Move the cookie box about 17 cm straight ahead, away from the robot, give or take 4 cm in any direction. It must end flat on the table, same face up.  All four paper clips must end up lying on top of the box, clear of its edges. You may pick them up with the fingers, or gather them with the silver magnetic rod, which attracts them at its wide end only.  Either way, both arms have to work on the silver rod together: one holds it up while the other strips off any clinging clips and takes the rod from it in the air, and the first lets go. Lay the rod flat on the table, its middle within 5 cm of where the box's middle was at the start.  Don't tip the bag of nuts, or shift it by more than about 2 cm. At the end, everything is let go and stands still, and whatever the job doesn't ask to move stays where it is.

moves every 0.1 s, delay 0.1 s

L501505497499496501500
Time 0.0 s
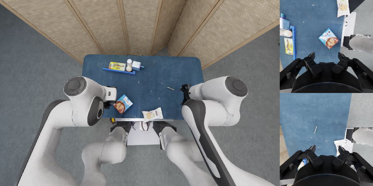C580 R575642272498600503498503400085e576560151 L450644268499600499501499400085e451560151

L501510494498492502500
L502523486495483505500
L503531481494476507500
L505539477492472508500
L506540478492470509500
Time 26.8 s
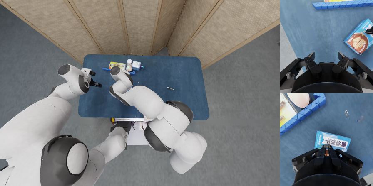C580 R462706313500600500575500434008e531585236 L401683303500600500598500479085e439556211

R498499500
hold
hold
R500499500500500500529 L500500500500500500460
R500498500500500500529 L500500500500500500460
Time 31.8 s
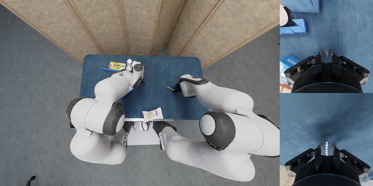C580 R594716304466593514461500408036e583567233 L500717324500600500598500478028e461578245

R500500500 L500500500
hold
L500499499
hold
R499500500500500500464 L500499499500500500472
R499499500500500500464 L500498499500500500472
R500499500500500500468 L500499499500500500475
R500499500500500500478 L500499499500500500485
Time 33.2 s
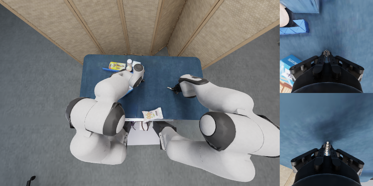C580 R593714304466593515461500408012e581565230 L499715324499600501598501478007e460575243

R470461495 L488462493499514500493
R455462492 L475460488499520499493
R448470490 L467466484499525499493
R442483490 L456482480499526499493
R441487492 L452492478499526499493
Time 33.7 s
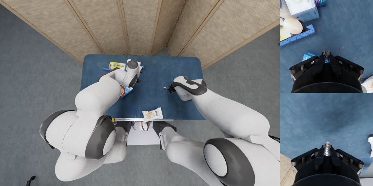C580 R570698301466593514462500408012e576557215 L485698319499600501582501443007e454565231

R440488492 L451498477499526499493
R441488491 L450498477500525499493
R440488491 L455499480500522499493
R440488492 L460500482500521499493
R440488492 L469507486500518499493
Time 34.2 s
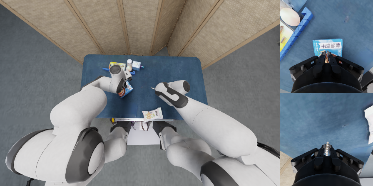C580 R538693296466593514462500408012e569555208 L460698308499600500549500413007e447560222

R441488493 L475512488500515499493
R447489493 L484515491500509499493
R451490494 L488516495500504499493
R462493496 L493512498
R469495498 L495508499
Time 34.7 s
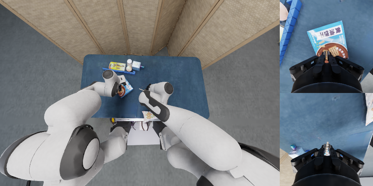C580 R511687292466593514462500408012e565555205 L451705304501600500536500407007e444560222

R481497500 L498503500
R488498500
R495499500
hold
hold
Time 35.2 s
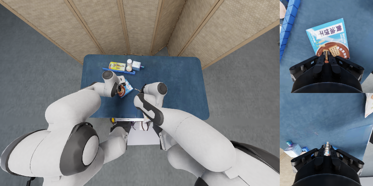C580 R505686292466593514461500408012e563555206 L451705304501600500536500407007e443561223

hold
L500499500500500500529
L500499500500500500529
L500492500500500500529
L500486500500500500525
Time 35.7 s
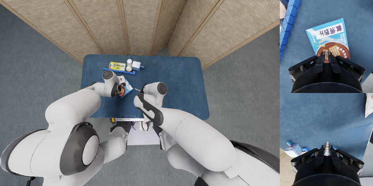C580 R505687292466593514461500408012e563555206 L451705305501600500536500407020e444560221

L504472498500510494516
L509464497499519487507
L525467495499523482500
L540474495499526481500
L554483495500526480500
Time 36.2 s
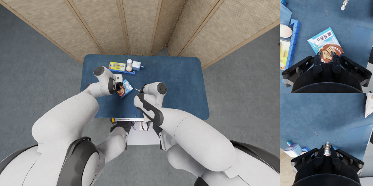C580 R505687292466593515461500408012e563555206 L460691303521598496502495400036e446557214

L553484495500526480500
L546487495500524482500
L544490495499522484500
L538495493499512490500
L535498491499504496500
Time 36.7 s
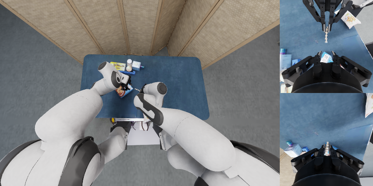C580 R505687292466593515461500408012e563555206 L484685300543588482463499407036e448557216

L529501490
L524502490
L513502494
L508501496
L504499499
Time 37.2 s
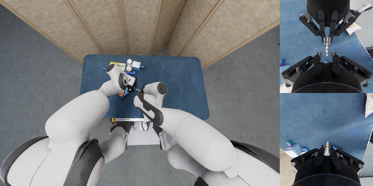C580 R505687292466593514461500408012e563555206 L494687296543588481462499408036e450557216

L502499499
hold
hold
hold
hold
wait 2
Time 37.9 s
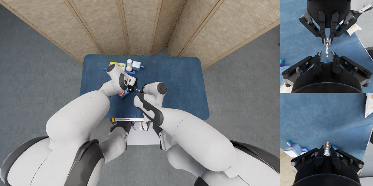C580 R505687292466593514461500408012e563555206 L494686296543588482462500408036e450557216

hold
hold
L500499499500500500464
L500500498500500500464
L500500498500500500467
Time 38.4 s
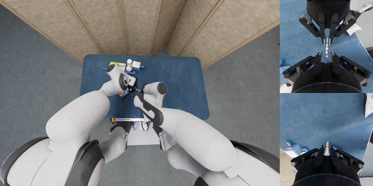C580 R505687292466593514461500408012e563555206 L494686296543588482462500408023e450557216

L500500499500500500477
L500500501501500500486
L500500500500500500489
L500500500500500500489
R500500500500499501534 L500500500500500500489
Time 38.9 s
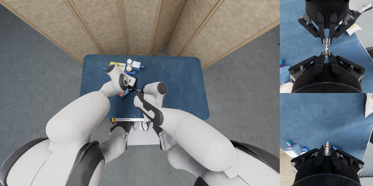C580 R505686292466593514461500408012e563555205 L494686296544588482462500408011e450557215

R500499500500499501534
R506494498500500500532
R511489496500500500523
R528479494499500500514 L494501495
R541472493499500500505 L489502490
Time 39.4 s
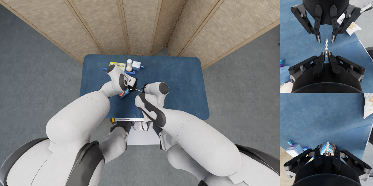C580 R509683291465593514462500408046e566554201 L494686295543588482462500408011e451557213

R548475498 L474505477
R544483501 L465507468
R536491504 L456509460
R533492504 L455509458
R525491502 L455510458
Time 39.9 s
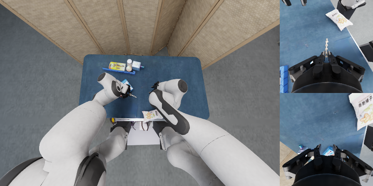C580 R531674293466593514461500408046e573552189 L475690279543588482462500408011e453554205

R520493501 L455510458
R513496500 L460519463
R508497500 L464527468
R503498499 L477536481
L486539491
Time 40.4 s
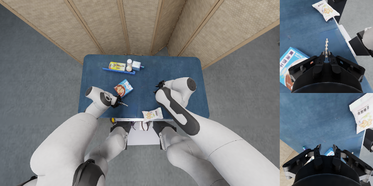C580 R537672293466593514462500408046e574552187 L456701261544588482462500407011e451554202

L495534499
L496528500
L496516501
L498510501
L499504501
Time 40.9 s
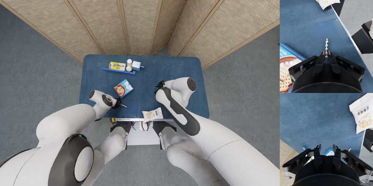C580 R537671293466593514462500408046e574552187 L454714260544588482462500407011e442557214

L500502501
hold
hold
L499503500
L499504500
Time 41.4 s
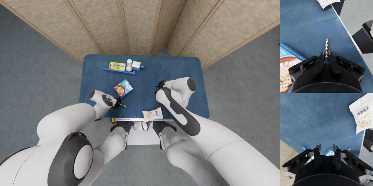C580 R537671293466593514462500408046e574552186 L454714260544588482462500408011e441558215

L500504500
L500503501
L500503500
L500503500
L500503500
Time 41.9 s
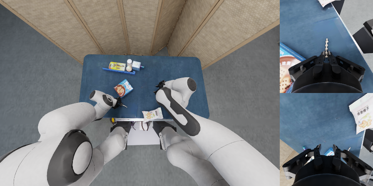C580 R537671293466593514462500408046e574552186 L454716260543588482462500408011e440558216

L500503501
L500504500
L500500500
hold
L500499500
L500498499
hold
L500498499500500500529
L500498500500500500529
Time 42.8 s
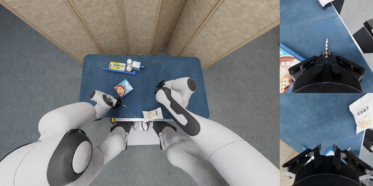C580 R537671293466593514462500408046e574552186 L454716260543588482462500408012e441558216

L497492501500500500528
L494487502500500500519
L485471505500500500510
L479460507
L475453508
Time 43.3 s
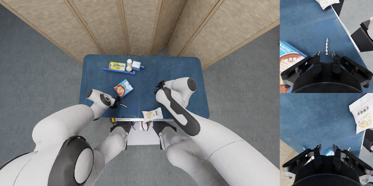C580 R537671293466593514462500408046e574552186 L449706263543588483462501408040e444556209

L477456507
L481467505
L484473504
L490483502
L494489501
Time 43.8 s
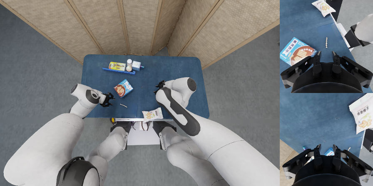C580 R537671293466593514462500408046e574552186 L439689266544588483462501408040e450553198

L498496499
L499498499
hold
hold
hold
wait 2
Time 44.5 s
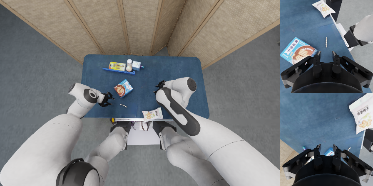C580 R537671293466593514462500408046e574552186 L439688266544588482462500408040e450552197

hold
hold
hold
hold
hold
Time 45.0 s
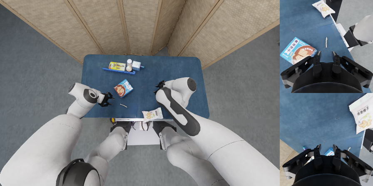C580 R537671293466593514462500408046e574552186 L439688266544588482462500408040e450552197

hold
hold
hold
hold
hold
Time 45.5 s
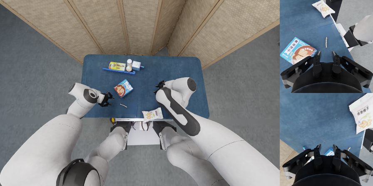C580 R537671293466593514462500408046e574552186 L439688266543588482462500408040e450552197

hold
hold
hold
hold
hold
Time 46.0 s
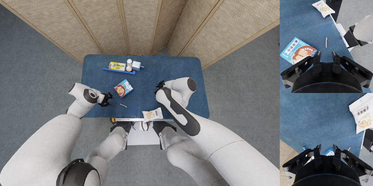C580 R537671293466593514462500408046e574552186 L439688266543588482462500408040e450552197

done
